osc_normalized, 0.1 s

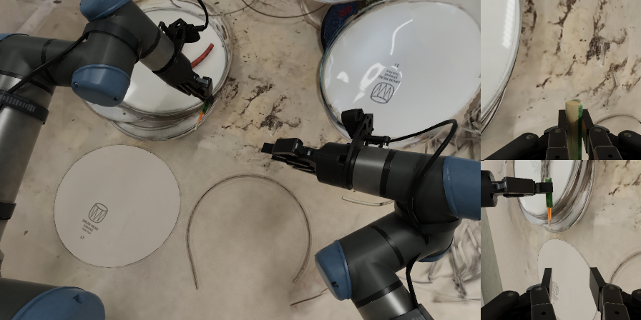R 558 -101 309, 27 74 -61, -21 -58 -79, 38. L 730 63 194, -14 -44 -89, -28 -84 46, 15. Camera 459 -41 794, 17 1 -99, 2 -100 -1

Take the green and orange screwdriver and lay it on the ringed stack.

[-0.001, 0.001, 0.003, 0.000, 0.000, 0.000, 0.12, 0.146, 0.244, -0.083, 0.144, -0.039, 0.016, 0.99]
